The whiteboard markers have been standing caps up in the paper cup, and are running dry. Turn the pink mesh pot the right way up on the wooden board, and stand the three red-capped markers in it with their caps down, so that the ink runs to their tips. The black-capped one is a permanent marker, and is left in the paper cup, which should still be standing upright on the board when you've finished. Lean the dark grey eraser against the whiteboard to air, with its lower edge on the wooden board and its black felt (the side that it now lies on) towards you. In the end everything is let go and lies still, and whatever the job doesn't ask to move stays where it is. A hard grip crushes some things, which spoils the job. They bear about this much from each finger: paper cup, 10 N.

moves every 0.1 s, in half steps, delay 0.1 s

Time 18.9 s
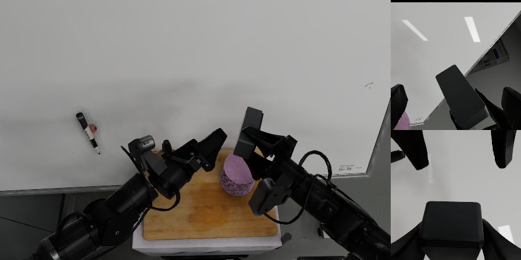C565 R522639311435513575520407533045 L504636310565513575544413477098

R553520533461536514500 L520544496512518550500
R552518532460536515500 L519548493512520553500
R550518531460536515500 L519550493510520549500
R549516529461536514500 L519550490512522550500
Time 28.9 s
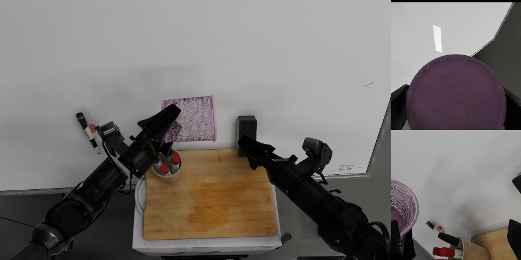C565 R525649310444528578551586506099 L488632320566489574501401484085

R455446484515502556500
R452450487512502553500
R466464494510504538500
R470474498508504531500
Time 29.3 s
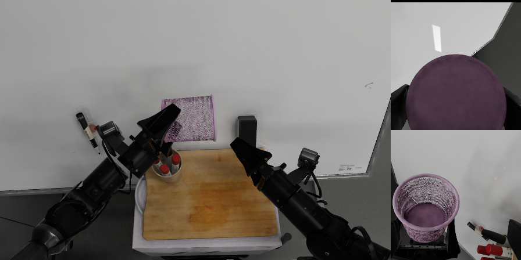C565 R517641306437507578524596511099 L488632320566488574501401483085

R472480499507506525500
R470482498507504522500
R474482499507504519500
R479480500508504515500
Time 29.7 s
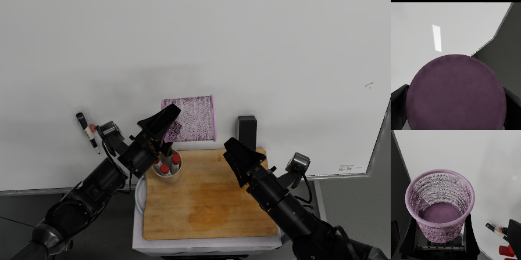C565 R512639305438498578511599511099 L488632320566488574501401483085

R480480498509504514500
R481480497509504511500
R481482497509504511500
R481482497509504511500
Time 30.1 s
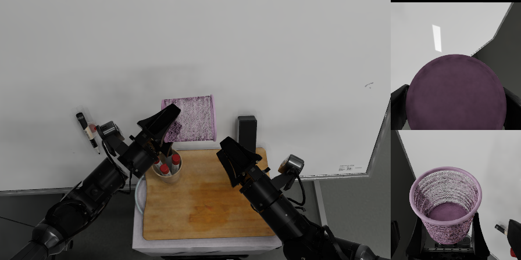C565 R509637305439493579505599512099 L488632320566488574501401483085

R484484497508504509500
R490486499508504507500
R493486499507502504500
R496488499509502502500
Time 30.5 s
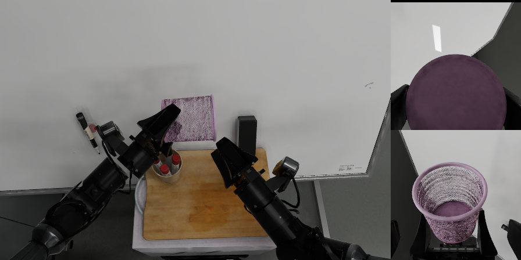C565 R507637305440491580501599512099 L488632320566488574501401483085

R496490499507502501500
R496490499508502499500
R496490499508500499500
R497492497508500499500
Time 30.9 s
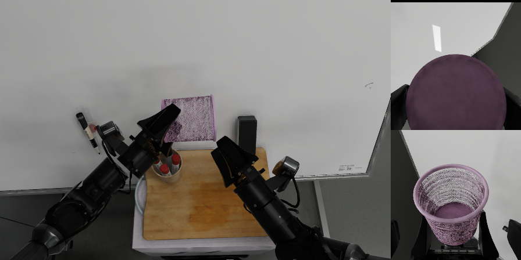C565 R507636305441490580500599513099 L488632320566488574501401483085

R497494497506500500500
R495496496
R497498497
hold
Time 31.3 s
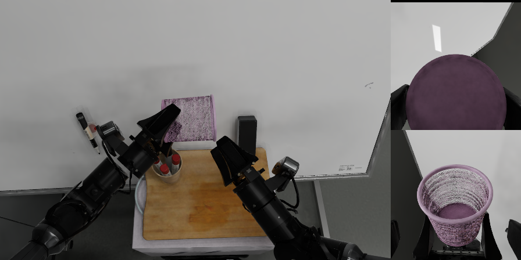C565 R507635305442488580500599515099 L488632320566488574501401483085

hold
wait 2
R494498510
R486496519
R473492540
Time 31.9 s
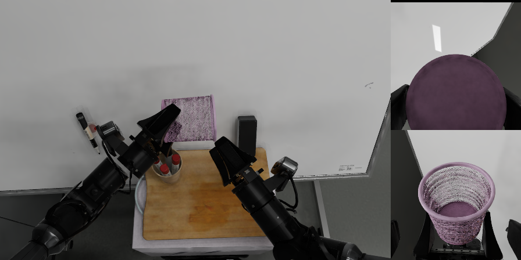C565 R506635305441487580501599516099 L488632320566488574501401483085

R462492555498500499500
R460492561
R463494561
R473494548
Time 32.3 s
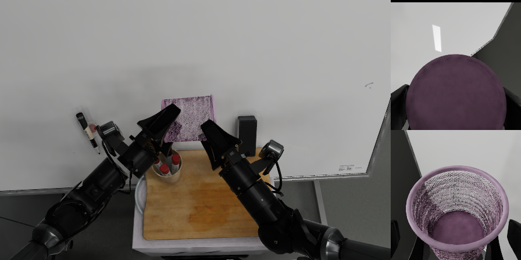C565 R500633314442487580502598518099 L488632320566488574501401483085

R481494537
R493494523
R500494516497500503500
R505494510
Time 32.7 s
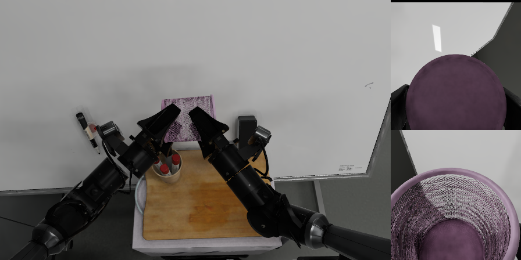C565 R495633319441488580503598517099 L488632320566488574501401483085

R506492505
R507492504
R510492504496502505500
R510492504496502505476
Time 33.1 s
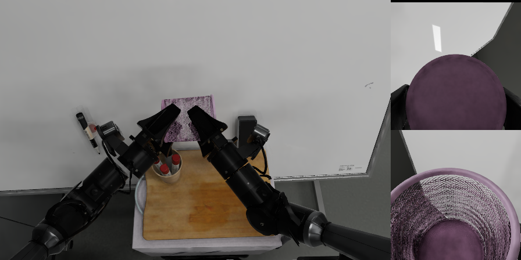C565 R495633320440488579504598518099 L488632320566488574501401483085

R510492504496502505476
R510494504496502505487
R509496502497502503489 L501496498
R509496502497502503489 L501496498
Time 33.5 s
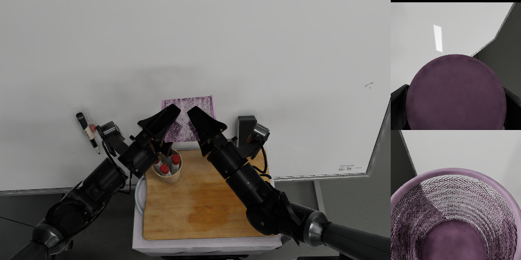C565 R495633320440489579504598517087 L488632320566489574501401484085

R509496502499502504489 L501496498
R509496502 L494496495
R506496502 L486498488
R506496502 L472504468502498501515
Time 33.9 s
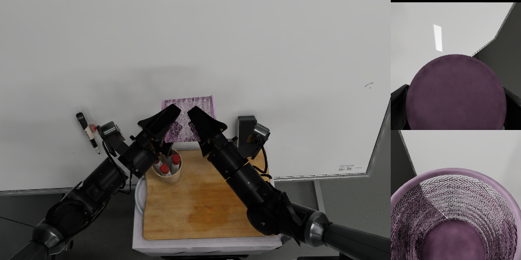C565 R495633320440489579504598517087 L488632320567489574501401485085

R509498502 L457508449503498505515
R516508503501504493490 L457520446507494514511
R509516492505500483490 L468534451504494522500
R510534485508496467490 L484546467507490535500
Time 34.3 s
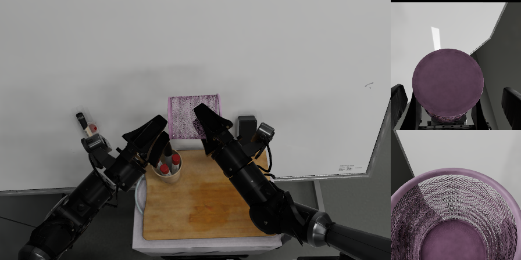C565 R498633321442490581502599514087 L482631312566487574504402480099

R514550481510494455490 L492554482506486545500
R517562478513492445490 L497560492506484551500
R514566475515490441490 L500562494506486553500
R514564475516488439490 L497560495505488552500
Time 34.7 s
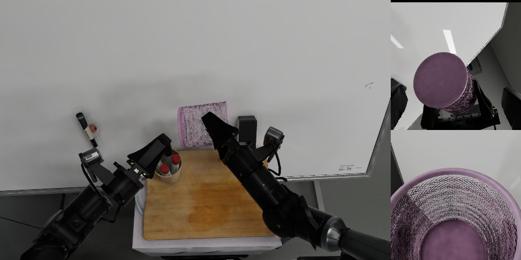C565 R504640319441500581520597515087 L481636307564495577526407473099

R514564475515488441490 L497558495505490552500
R511562475515486441490 L495556493505492552500
R511562475515486441490 L495552493505494555500
R510560477516484442490 L494546492505496555500
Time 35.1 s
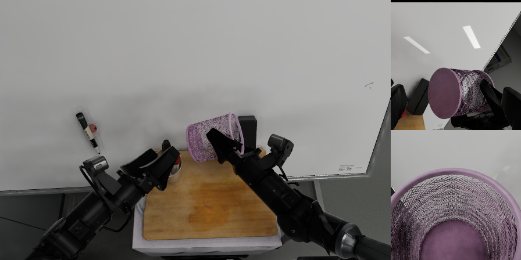C565 R509650316439513578545587521087 L481643305561508579550419469099

R510558477516484442490 L492544491506500556500
R507556477516482442490 L492544491506502556460
R506556478516480442490 L491542489505504558460
R504554480518478444490 L489542488507506559460
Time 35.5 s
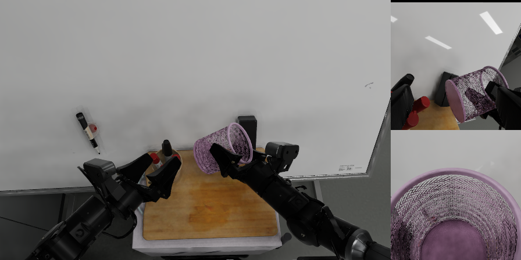C565 R513658313439525575565570530087 L480648303558520579569436466076

R503552479516478445490 L486540488505508561464
R500550479516476445490 L485540490505510561477
R500548479515476447490 L482540490503510561491
R499546480516474448490 L482538487500512561500
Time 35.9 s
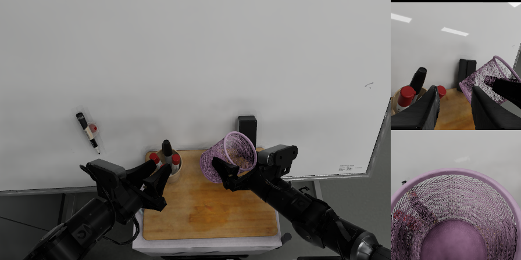C565 R515664310439535571577548542087 L479651301554533578582459460031

R496542480515474449490 L482538487498514560500
R495532485512480462490 L485534492497510546500
R493528486512480465490 L485534492497512543500
R491524486512480468490 L485534492496512541500
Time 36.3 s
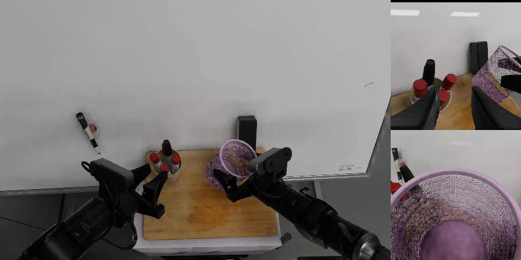C565 R516669308441544567580527553087 L477653299551544574586478454031

R488522487511480470490 L485532492497512543500
R486520485511478467490 L485534492494512543500
R483520485511476467490 L483536493493512544500
R485516487509478471490 L483532495496512541500
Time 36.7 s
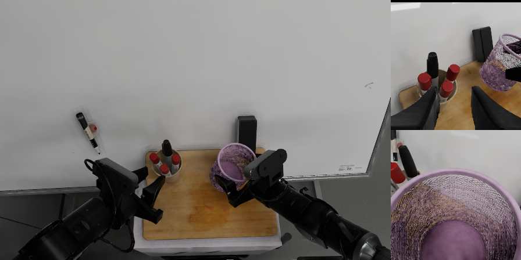C565 R517671307442549565579513560087 L476654297548551571585491449031

R485516490508482475490 L484532494494510537500
R485514490507484480490 L486530495494508532500
R487512491505486486490 L487528499493506526500
R487512494502490489490 L489526501496504520500
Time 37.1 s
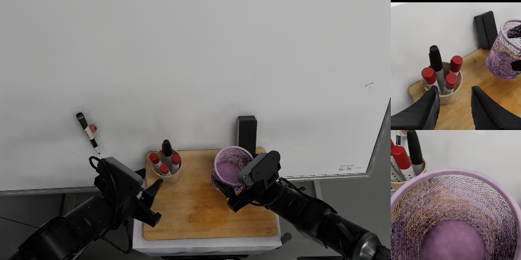C565 R517672306442552563575502566087 L474655296545558568583501444031

R487510494501492493490 L490524502495502517500
R487508494500494494490 L489524504497500516500
R487508497500494494490 L487524502497500516500
R487510497500494494490 L489520504497500513500
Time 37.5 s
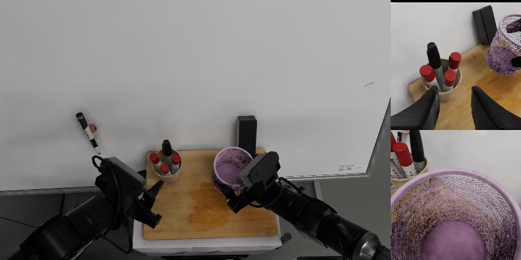C565 R517672305442552563574500568087 L474656295544560566582502443031

R490510496498496496490 L492512503499500510500
R494508498 L495506503
R498506499 L496502502
hold
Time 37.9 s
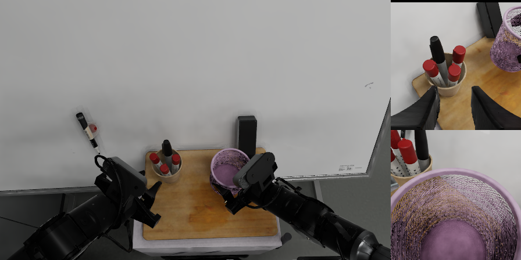C565 R515673305442553561572499569087 L473658296541563566582506443031

hold
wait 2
R500510500 L505506507
R500518500 L511512515
R501536498 L520526531
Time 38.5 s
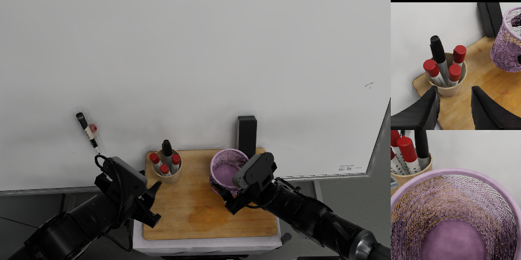C565 R515674305442554561572498570087 L473659296541563566582506443031

R503552497 L530534542
R504554498 L531540543500500497500
R504550498 L529538539
R503532497 L522528530
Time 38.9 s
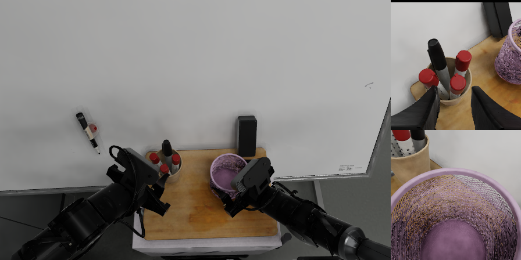C565 R515682305442555560572499570087 L477665303539565565582508443031

R503522497502500501490 L518518521
R503510500 L512510511
R503506500 L507504504500500494500
R504502498 L504500498
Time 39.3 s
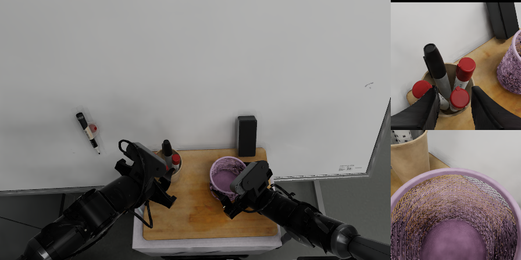C565 R515685305442555560571498570087 L479669306539565565582508443031

R504502498 L503498497
R504502498 L503498497
R504500498 L503498497
R504500498502502501514 L503496497500500494478
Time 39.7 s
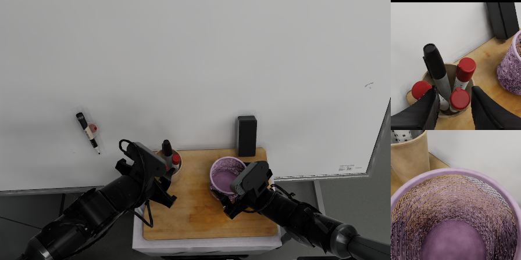C565 R515686304442555560571498570087 L479669306539565565582507443031

R504498498500502500514 L503496497500500497478
R511484491500500500510 L501482498500500497489
R517472480 L501468498501500498491
R531454468499502502500 L500432497501500498491
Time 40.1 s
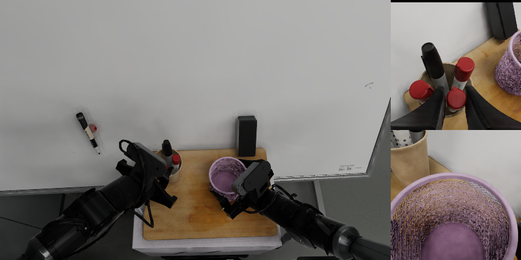C565 R516683304442553562572498570099 L480669306540565564582506443018

R541444462496504505500 L498400496501500498491
R536440468497508516500 L497378492
R528440477496510523500 L496372486
R518442489494514534500 L497396473501498490490
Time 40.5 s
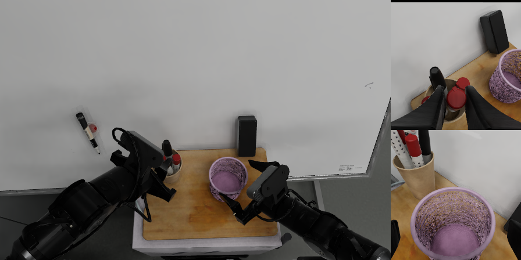C565 R521672300439547564573502568099 L480654307541564565582505444018

R513442498493516542500 L499422465503498481490
R509444505490516545500 L504462456504496469490
R506440508490514547500 L507488453504494459490
R505438510492512549500 L513506455504494453490
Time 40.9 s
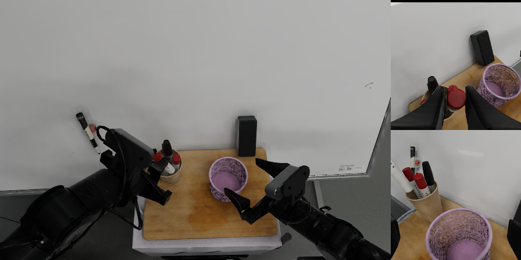C565 R522662299436534569576521561099 L480643301546558567583497445018

R503436508493510547500 L515508462504496450490
R501440508490508547500 L515502474505496449490
R502442510490506547500 L517496478504496447490
R502442510489504549500 L517492483501496448490
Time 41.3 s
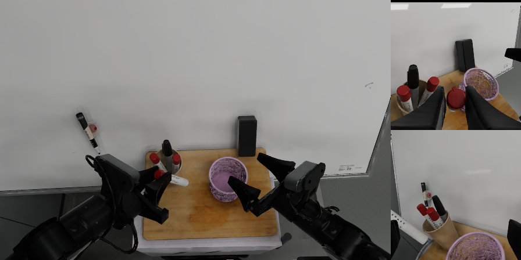C565 R523652301434520572572544554099 L481646295557544569582475448018

R502442510489504549500 L518488486499496446490
R501446508485502548460 L517484493498496448490
R502448510485500548460 L517480499497496446490
R502450513482498548460 L515476508495496448490
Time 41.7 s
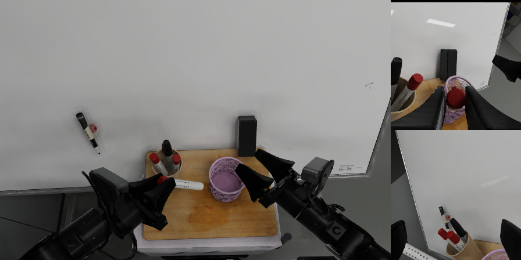C565 R523645302432507573558566547076 L483647293565529571574453452018

R501452511482496548479 L515472513494496447490
R498460511480494547492 L514468520489496445490
R498466511479494545500 L514466526487496446490
R499472513476492543500 L513462533484498446490
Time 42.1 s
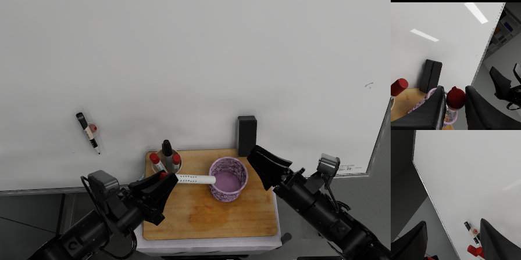C565 R524637303431495572537584540046 L485644294567514573560432458018

R501480514473492540500 L515464537484502449490
R500488516471490539500 L517462541484504449490
R500492516473490537500 L519458546481506449490
R501496514478492528500 L515456553483506450490
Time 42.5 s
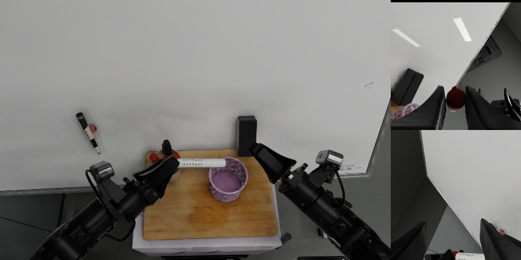C565 R524633304430489570514595529046 L486640301567502574540415466018

R499500513483494520500 L513454554483506453490
R499504510487496512500 L510454543489506461490
R499508510490500505500 L508456536494506468490
R499508510493502502500 L504462532495506472490
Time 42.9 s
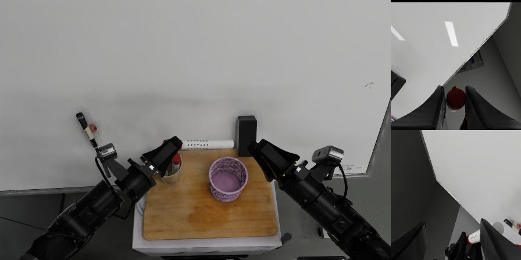C565 R524632304429485568501597522046 L488637309568496573521405475018

R501510511 L503464530496506475490
R501510511 L503466527497506476490
R501510511 L503466521497504479490
R499508510 L501470517499502483490
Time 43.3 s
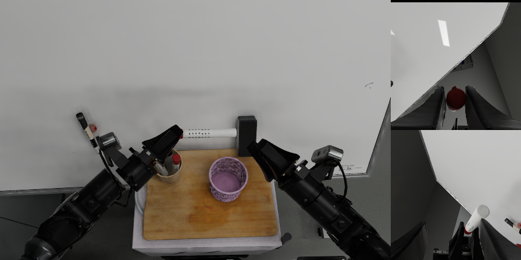C565 R524632304429486569501598521046 L489634314570492571511403478018

R502504507 L500472516500502484490
R502502504 L498472517499502483490
L500470518499502483490
L500470516500502484490
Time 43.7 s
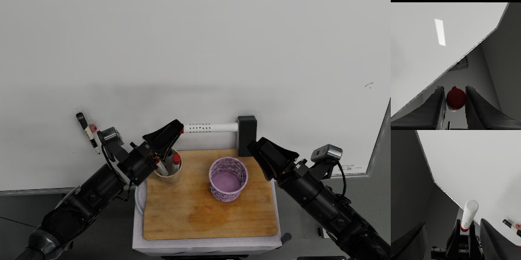C565 R524633305429487570501598519046 L489633316570490571506402480018

L498472511501502487490
L498474506501502490490
L497476503502500491490
L497478503502500491490
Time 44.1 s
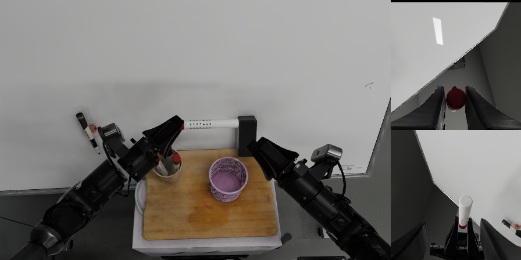C565 R524633305430487570501598519046 L489633317571489570504402481018

L496478505502498491490
L496480505502498491490
L496486505501498493490
L497492503
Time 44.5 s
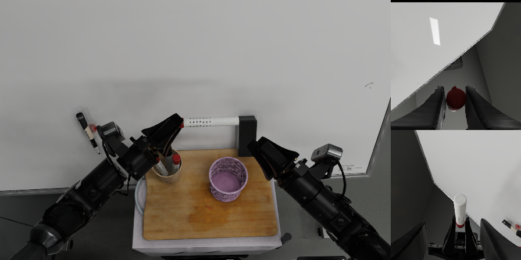C565 R524633305430487570501598519046 L489630317570487570502402480018

hold
hold
hold
hold
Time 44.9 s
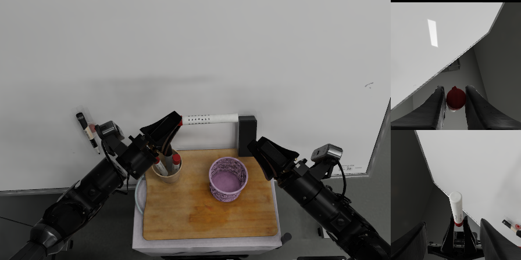C565 R524633305430487570501598519046 L489630318569486571500402480018

hold
R495498506501498498500
R489496512
R478490526501496498500
R470484537
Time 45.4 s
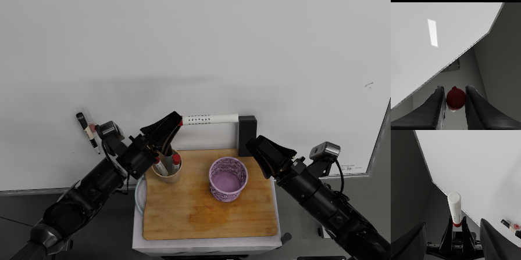C565 R523633307429488569503598519046 L489630318569486571500402480018

R459480544503496500500
R452480546
R459478538506498502500
R464478532505500504500
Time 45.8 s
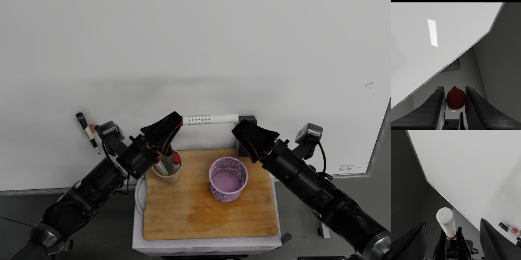C565 R516633315427492568505598517046 L489630318569486570500402480018

R477480520505500504500
R487480512506500505500
R495482503505500504500
R500482497506500505500
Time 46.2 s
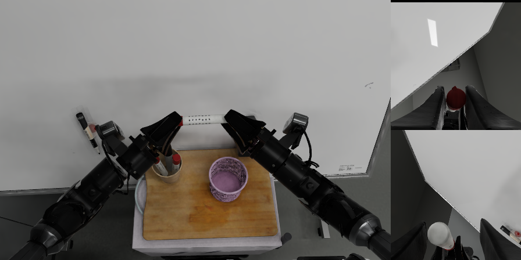C565 R511633319427492568505598517046 L489630318569486570500402480018

R502480494506500505500
R504480495506500505500
R502482494506500505463
R504480493506500505463
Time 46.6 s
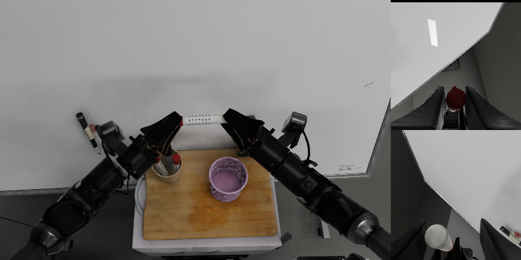C565 R511633319427492568505598517039 L489630318569486571500402480018

R504484493505500504477
R504496495503500500493 L498496499
R504496495500500500493 L498496499
R503498497500500500493
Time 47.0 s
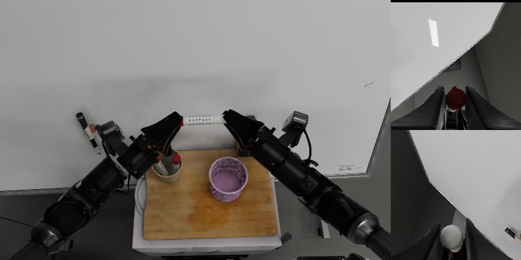C565 R511631319427489568503598519017 L489630318569486571501402480018

L497498497
L494500498
R501502498 L485504487500498503524
R501502498501500498490 L479508476502496507524
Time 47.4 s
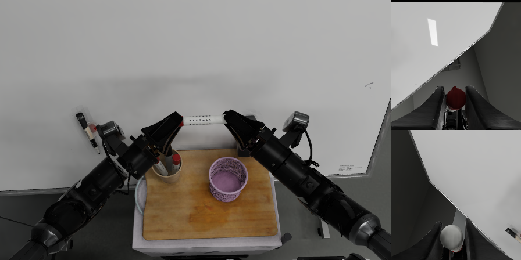C565 R511630319427489568503598519017 L489630318570485570500402480021

R502504494504502490490 L471520469507490517517
R505506488506506484490 L471536466510484528500
R510508480512510471490 L474546472514478539500
R511514472515512462490 L477550477516476546500
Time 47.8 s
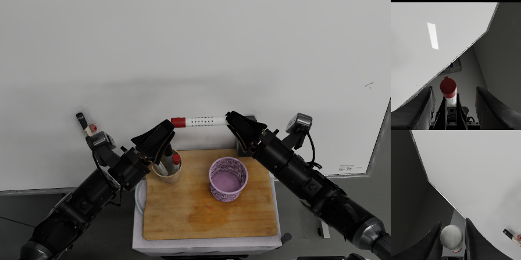C565 R512630317428490569508597522017 L485630312567486572506403475041

R514516469516512455490 L479552482513476549500
R514518469515510452490 L480554483512478550500
R515520471514508451490 L481556486512480553500
R515522471514506451490 L481556486511484555500
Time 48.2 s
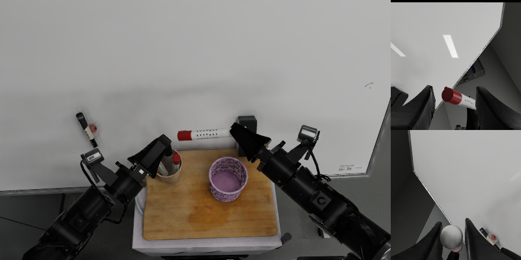C565 R515631312431500572531590530017 L481635308561493579531410468041

R514522469512502450490 L482556487509488556500
R512520471514500448490 L483556485507490559500
R512516471512498447490 L483556485505494561489
R511514472515496447490 L484552488506496563489
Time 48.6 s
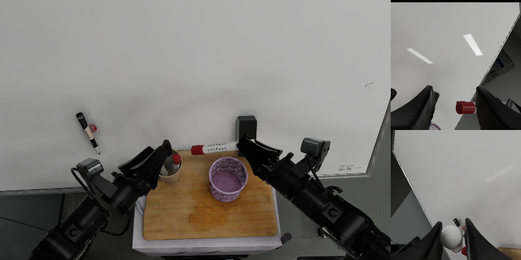C565 R519634306434513574554577535017 L478641305556505583555423467039

R511514475513492445490 L484544491504500562493
R511514475513490445490 L484540491504504562500
R511516478511488445490 L483540493503506561500
R511516478507486447490 L481540494501508562500
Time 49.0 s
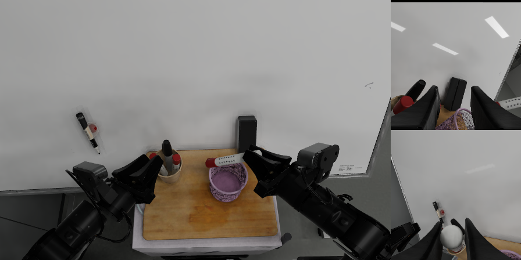C565 R522636301436526572571555543017 L475647303553520583574441468030

R511518478504482447490 L480540498500512564500
R511516478504482447490 L479538500497516564500
R512516481502480449490 L477540501491520562500
R512516484502480449490 L479540503490522560500
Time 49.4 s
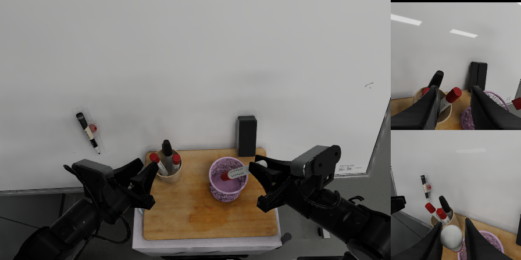C565 R525638297438541567579534552017 L472650302549535580585463464030

R512518484501478450490 L483542504485526556500
R509520487497480455490 L483544504483526549500
R508518491496484465490 L485540502484522539500
R505520494494486468490 L489536501485522532500
